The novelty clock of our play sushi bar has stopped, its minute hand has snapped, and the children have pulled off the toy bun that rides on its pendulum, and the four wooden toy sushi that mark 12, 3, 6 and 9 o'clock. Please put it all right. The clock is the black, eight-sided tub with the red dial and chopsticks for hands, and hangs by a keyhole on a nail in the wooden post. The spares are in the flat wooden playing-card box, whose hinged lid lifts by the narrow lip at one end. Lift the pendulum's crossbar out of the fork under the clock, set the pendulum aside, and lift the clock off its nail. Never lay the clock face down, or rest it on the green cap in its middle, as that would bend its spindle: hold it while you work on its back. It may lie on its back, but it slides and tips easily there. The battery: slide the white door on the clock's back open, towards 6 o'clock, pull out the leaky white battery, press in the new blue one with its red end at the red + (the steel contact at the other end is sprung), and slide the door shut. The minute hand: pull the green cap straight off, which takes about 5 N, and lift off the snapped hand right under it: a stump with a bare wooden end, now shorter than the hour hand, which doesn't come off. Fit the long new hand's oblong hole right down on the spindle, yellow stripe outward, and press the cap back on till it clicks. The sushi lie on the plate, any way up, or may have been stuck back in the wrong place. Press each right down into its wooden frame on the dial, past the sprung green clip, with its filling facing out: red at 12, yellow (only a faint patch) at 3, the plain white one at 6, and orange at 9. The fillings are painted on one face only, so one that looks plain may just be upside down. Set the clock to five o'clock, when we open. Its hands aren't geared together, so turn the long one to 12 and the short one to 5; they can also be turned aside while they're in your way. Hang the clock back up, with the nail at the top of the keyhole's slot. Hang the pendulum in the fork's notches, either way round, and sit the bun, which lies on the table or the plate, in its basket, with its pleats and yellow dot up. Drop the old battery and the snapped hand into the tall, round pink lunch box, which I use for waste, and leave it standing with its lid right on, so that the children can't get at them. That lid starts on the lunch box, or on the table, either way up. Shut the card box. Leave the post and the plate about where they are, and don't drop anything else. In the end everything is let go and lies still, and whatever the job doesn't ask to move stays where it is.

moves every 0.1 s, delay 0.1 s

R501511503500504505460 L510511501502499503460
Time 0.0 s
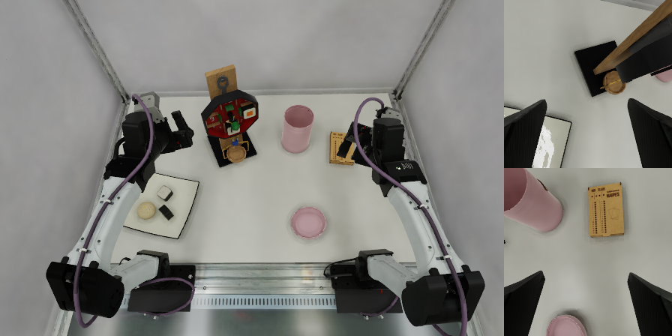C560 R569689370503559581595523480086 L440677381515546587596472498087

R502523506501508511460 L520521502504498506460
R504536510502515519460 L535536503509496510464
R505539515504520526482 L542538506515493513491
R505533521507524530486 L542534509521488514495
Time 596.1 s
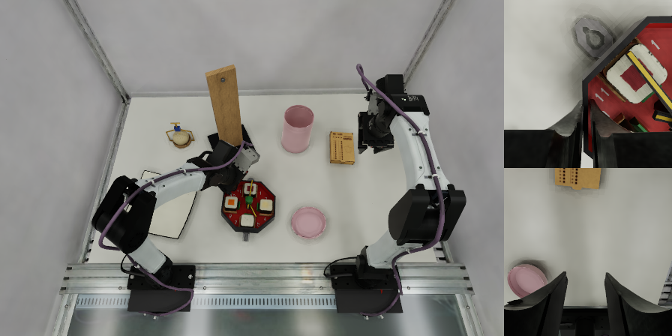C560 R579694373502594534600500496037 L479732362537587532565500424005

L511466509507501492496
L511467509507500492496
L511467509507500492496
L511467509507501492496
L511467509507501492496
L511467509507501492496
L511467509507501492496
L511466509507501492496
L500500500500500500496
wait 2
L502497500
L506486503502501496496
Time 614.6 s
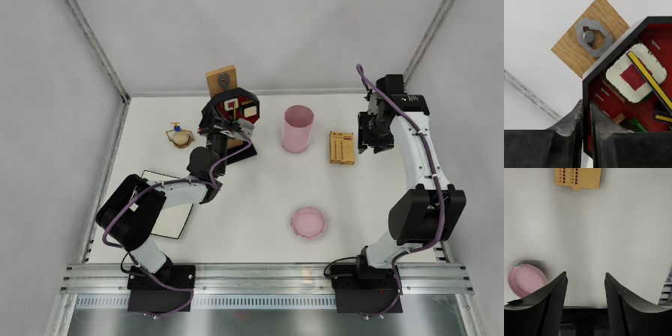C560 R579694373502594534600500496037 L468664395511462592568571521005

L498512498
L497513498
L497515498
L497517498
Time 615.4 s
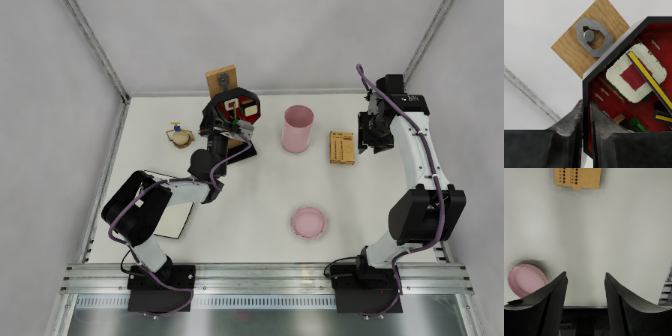C560 R579694373502594534600500496037 L468665395510459591569568524005

L497518498496499502496
L498518498496499502496
L498518498496499502496
L498518497496499502496
L497518498496499503496
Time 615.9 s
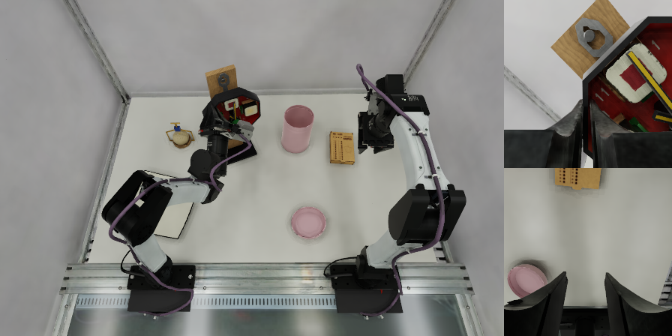C560 R579694373502594534600500496037 L468665395510459590569568524005

L497518498496499503496
L498518498496499503496
L498518497496499503496
L497518497496499503496
L497518497496499503496
L497518497496499503496
L497518497496499503496
L497518497496499503496
L498516498496500502496
L499511500497500502496
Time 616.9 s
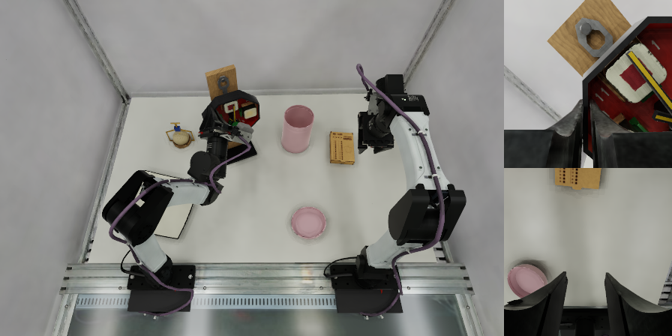C560 R579694373502594534600500496037 L467667395510459591569569523005

L499510500497499502496
L499510500497499502496
L499509500497499502496
L499510500497499502496
L499510500497499502496
L499510500497499502496
L499510500497499502496
L499510500497499502496
L499510500497499502496
L499509501497499501496
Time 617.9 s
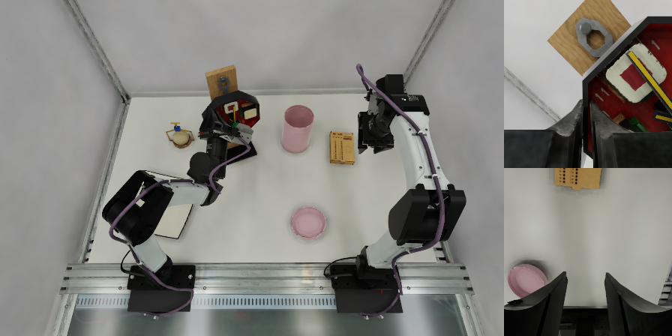C560 R579694373502594534600500496037 L467667394511459591569569523005

L499509501497498501496
L498509502496498501496
L498508502496498501496
L498509502496498501496
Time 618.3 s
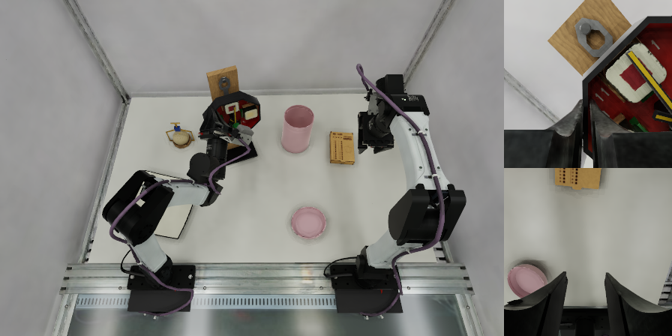C560 R579694373502594534600500496037 L468667394512458590569569522005

L498509502496498501530
L498508502496498501530
L498508502496498501526
L500504502497498501500
L500504503498498501500
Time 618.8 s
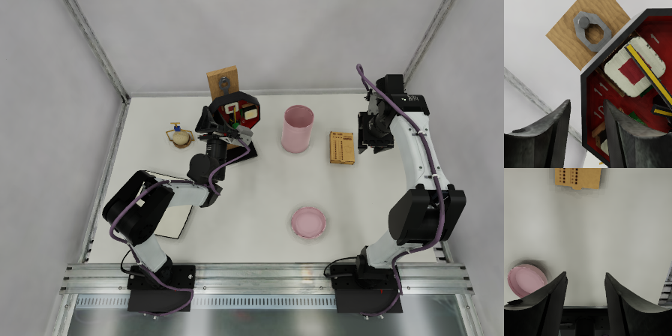C560 R579694373502594534600500496037 L467668394511460591569569522034

L500504503
L501504503
L501504503497499501500
L501504503497499501500
